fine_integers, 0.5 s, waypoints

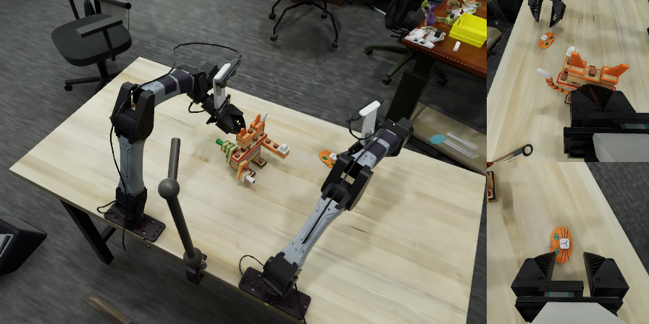R 549 -265 70, 30 64 -71, 92 -39 3, 61. L 379 55 172, 4 -84 -54, -100 -5 0, 0. Camera -382 -345 1064, 56 29 -78, 47 -88 0
54887,-26513,6963,-21529,-14414,-9122,6104,37879,5549,17211,16610,-15834,9125,0

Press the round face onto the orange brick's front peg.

54427,-25826,6592,-21199,-14174,-8959,6016,37884,5546,17219,16607,-15834,9128,0
